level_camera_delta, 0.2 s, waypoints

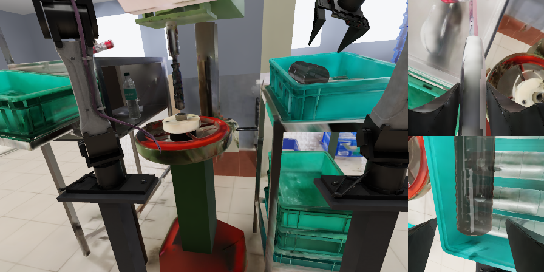R 363 -31 645, -18 72 67, 94 32 -9, 86. L -413 -116 794, -12 40 91, 97 -13 19, 31. Camera 277, -3 34 94, 100 7 0

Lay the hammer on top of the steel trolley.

R501516495493498500501 L484455530512498512477
